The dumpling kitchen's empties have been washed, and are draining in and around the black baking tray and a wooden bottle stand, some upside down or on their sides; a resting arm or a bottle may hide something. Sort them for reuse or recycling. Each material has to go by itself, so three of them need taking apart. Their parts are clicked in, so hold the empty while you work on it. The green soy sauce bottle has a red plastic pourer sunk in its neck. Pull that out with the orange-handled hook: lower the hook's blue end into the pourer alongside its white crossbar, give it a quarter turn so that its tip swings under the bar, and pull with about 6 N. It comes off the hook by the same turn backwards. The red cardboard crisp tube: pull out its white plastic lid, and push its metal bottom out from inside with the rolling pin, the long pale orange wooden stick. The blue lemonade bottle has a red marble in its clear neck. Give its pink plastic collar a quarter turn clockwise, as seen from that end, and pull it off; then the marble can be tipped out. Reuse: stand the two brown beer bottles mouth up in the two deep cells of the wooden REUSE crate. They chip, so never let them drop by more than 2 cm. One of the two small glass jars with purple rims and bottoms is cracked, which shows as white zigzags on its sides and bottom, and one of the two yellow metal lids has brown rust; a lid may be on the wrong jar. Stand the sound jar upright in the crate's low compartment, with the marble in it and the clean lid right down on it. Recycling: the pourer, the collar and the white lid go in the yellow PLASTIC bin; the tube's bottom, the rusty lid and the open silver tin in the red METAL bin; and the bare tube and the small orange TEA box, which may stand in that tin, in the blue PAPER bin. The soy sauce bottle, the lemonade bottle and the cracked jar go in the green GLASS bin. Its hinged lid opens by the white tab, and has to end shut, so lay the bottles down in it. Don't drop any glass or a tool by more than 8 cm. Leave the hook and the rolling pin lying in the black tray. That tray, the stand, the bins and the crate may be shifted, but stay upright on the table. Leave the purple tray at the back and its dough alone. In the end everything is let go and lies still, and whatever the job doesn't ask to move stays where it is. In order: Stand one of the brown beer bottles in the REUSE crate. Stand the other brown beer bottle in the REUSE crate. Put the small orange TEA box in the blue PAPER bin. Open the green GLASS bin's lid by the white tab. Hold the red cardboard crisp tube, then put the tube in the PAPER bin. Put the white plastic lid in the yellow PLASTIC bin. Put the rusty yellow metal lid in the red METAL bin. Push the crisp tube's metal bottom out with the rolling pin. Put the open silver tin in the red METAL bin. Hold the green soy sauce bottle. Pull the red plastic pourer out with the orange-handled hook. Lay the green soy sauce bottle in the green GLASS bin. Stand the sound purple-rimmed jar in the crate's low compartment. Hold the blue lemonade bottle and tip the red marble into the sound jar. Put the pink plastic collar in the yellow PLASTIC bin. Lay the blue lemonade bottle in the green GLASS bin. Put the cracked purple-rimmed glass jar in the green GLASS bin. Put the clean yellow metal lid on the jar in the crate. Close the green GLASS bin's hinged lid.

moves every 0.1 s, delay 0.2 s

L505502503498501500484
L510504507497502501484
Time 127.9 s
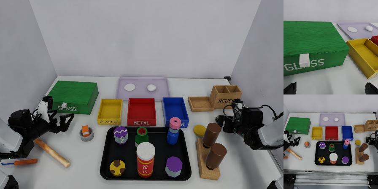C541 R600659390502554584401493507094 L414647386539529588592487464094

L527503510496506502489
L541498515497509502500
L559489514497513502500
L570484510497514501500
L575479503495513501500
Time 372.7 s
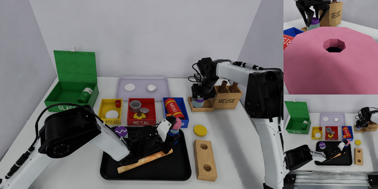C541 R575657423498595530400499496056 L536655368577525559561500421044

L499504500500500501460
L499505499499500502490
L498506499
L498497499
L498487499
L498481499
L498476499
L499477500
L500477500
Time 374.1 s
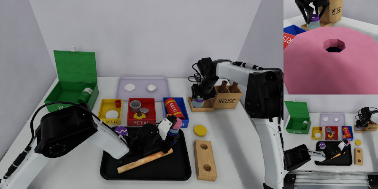C541 R575657423498595530400499496056 L535655368575530558561501421044

L502479501502500494490
L502480501503499494490
L502483501502500494490
L502488501502500495490
L502493500501500496490
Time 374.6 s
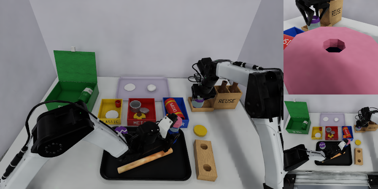C541 R575657423498595530400499496056 L535652368575531559561501421044

L501496500
hold
hold
hold
hold
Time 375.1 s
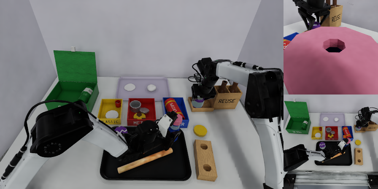C541 R575657423498595530400499496056 L536649368576527559561500421044

L500502499
L500502500
R500500499500500500520 L500502500
R500500499500500500520 L500502500
R500500499500500500519 L500502500
R500496501 L500502500
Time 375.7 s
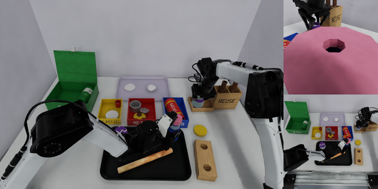C541 R575657423498596529400499496065 L536649368576526559561500421044

R500493503
R500493503
R500493503 L500502499
R499494502 L500503499
R500494500500500500500 L499504499500500502490
R500484496 L500501497498501502490
R501474492499500499500 L501497494496503503490
R497461490501499500500 L505486486487510499490
R494446490503499501500 L509472479479516495490
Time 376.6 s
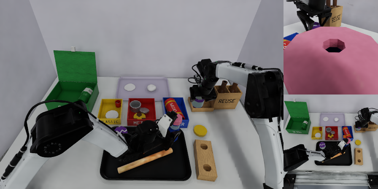C541 R575658422498596528400499496075 L535649368576527559561500421044

R472436495512495505500 L504475478466521489490
R450427500521491508500 L497486479456523487490
R428424496527486509500 L480504497450516486490
R415428491530482508500 L466520510446509488490
R413434485530480507500 L450520529449496486490
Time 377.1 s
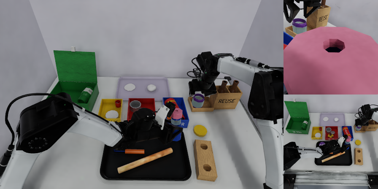C541 R568645420494594535400497491075 L536641365587531538547470417044

R415438481530478506500 L443508543454486483490
R421438475529477506500 L442484551464479478490
R425436471529476505500 L445460555474474473490
R427433464528474505500 L451434549483476468490
R427432459527471505500 L455420543489478465490
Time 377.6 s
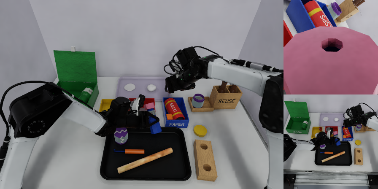C541 R534627410473579555408495462075 L513649382587536535549424457044

R432431456526470505500 L460419532492483466490
R436430455524470506500 L464425524494487468490
R447446465519475505500 L469438514494493473490
R454459475515479505500 L473449507494497477490
R469476492510488504500 L480464505496500485490
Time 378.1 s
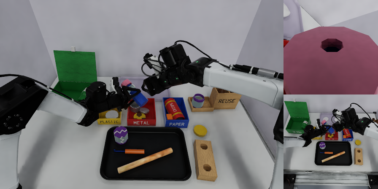C541 R507609393448563558427504432075 L495625397583511555525405480044

R481490505506495503500 L486474504499501491490
R489499508503498502500 L494485501501502495490
R493503507 L500492498501502498490
R495498505503499501500 L502494497502503499490
R496492503504499502500 L503494497502503499490
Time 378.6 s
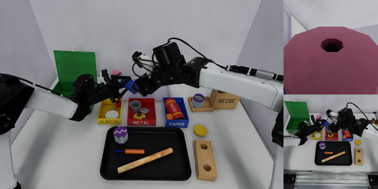C541 R498605390441559555436506424075 L488614401581500559511402486044

R496491503504499502500 L503494497502502499490
R496491504504499502500 L502494497502502499490
R497492503503499502500 L502494498
R497493502503499502500 L502495498
R498495501 L501495499
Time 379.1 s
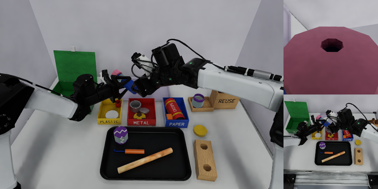C541 R497605390440558555436507424075 L488614400582500558510401486044

R498496501 L501496500
L500497500
L500498500
hold
hold
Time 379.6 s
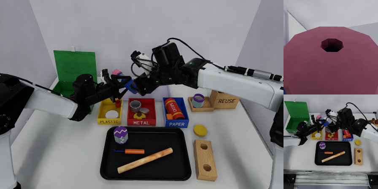C541 R497604391439556556436508423075 L488613400582499557509402485044

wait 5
R497505502499501500500
R493508505498502500500
R487516511498502500500
R482524517497502500500
R481528518497502499500
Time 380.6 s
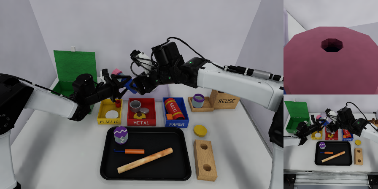C541 R495603392438555556436508423075 L488612400582498557509402485044

R481527517497502500500
R486518513
R489510510
R493503506500501501500
R496500504
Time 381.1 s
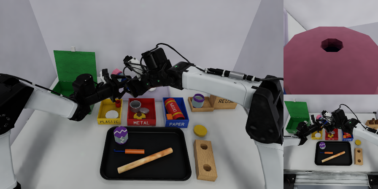C541 R489613397440558555436507423075 L488612400582498557509402484044

R498501502
R499502501
R499502501
R499502501
R499502501500501501460
R499502501500501501460
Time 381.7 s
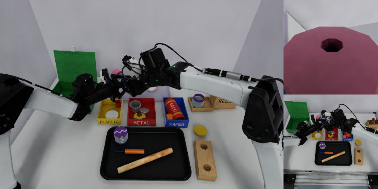C541 R488613398440557555436507423075 L488612400582498557509402484044

R499501500500501500460
R500502501500501500460
R500502501500501500460
R500501501500501500460
R500501501
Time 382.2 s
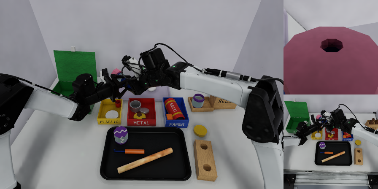C541 R488613398439557554437506423044 L488612400582498557509402484044

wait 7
L500500500500500500524
L500500500500500500524
L500500500500500500523
R500496499 L501503501
R501493498 L501503500
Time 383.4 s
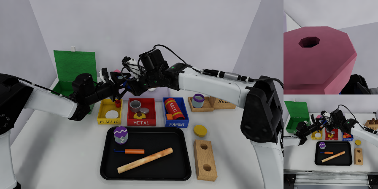C541 R488615399440558555435506424044 L488611400582497557509402483065

R501493498 L501503500
R501494498 L500503501
R500494498 L500503501
R500494498 L501503500
R501494498 L502502500
R501494499 L502502499
R501495499 L496501496500501500500
R501495499 L491500492
R500495498 L481505483499502501500
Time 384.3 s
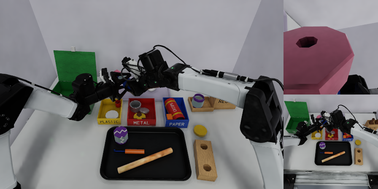C541 R487615399440558555435506424044 L488612400582498557509402483066

R500495499 L472510474498503503500
R500494499501500501490 L467519472492505508500
R500493500502500501490 L467528476487506513500
R499492501505494502490 L473528485482508517505
R499489502508489503490 L478535490475510522505
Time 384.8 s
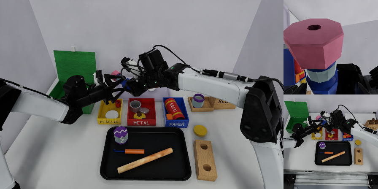C541 R487615398438558554437505422044 L482610394584499555510402484066

R504482510516481505490 L482537494470510523500
R510471519524474509490 L484528496468511521500
R523465520534471509490 L485523494467510519500
R533463516541469509490 L485522492466510518500
R527469500541470508490 L489516492467509515500
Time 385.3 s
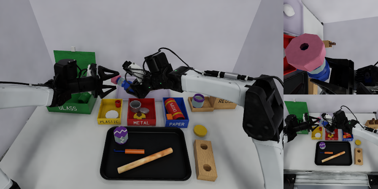C541 R490618400431554547451512414044 L475607395587522545526403497071

R515473488538471508490 L493514494469508512500
R501478486531475508490 L504520495472506509500
R493485486524478507490 L514522496476504506500
R493487492516486506490 L515528496482503505500
R495490498510492505490 L514531498487501503500
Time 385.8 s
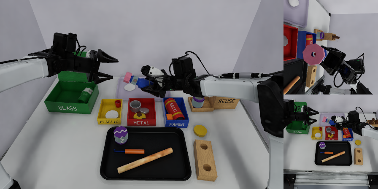C541 R502617402416536541474540412044 L474595398587536533535407511071

R499494501506496504490 L509532497488501503500
R500497502503498503490 L503531498489500503500
R500498501502498503490 L500530500490499503500
R499500501501498502490 L500529500490499503500
R499500500501498502490 L500529500490499503500
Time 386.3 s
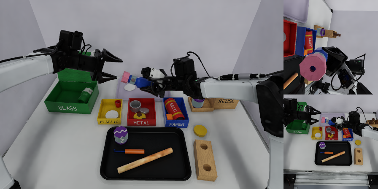C541 R501614401412529537480548415044 L478596397588538529536408514071

L500529500490499503500
L500527500491499503500
R500502501 L499522498492500503500
R500503501 L499516497494500502500
R500505501 L499509496496500502500
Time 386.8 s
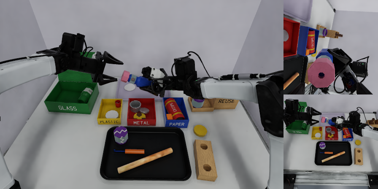C541 R500613401411527537480550415044 L478600398587540528536409519071

R499506500 L499505497
R499506500 L499502498
R500506501
R500505501
R500505501
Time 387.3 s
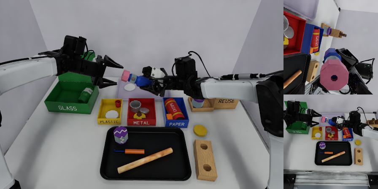C541 R501613401410526536480550416044 L478603397586543526538410523071

R500505501 L500498500
R500505501 L500498500
R500504500
hold
hold
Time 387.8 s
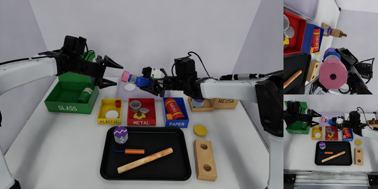C541 R500614401411527536481550415044 L477603397586544526538411524071

hold
L506500503502501500500
L512503505
L519506508
L524508511
L521504512503500499500
L517496512504500498500
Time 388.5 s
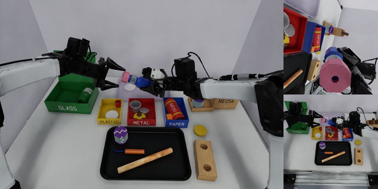C541 R500614401411527536481549415044 L480607396586545523540412525071

R500498501 L511489511505499497500
R500497501 L507487511505499497500
R499497501 L505486511505498497500
R499497501 L504486510504498497500
R499497501 L504486510504498497500
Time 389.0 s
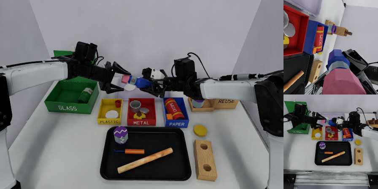C541 R501615401411528536481549415044 L485610397586546522541412524071

R500497501 L504487509504499497500
R500497501 L504488508504499497500
R500497501 L503492506503500498500
R499497501 L501496503
R500497501
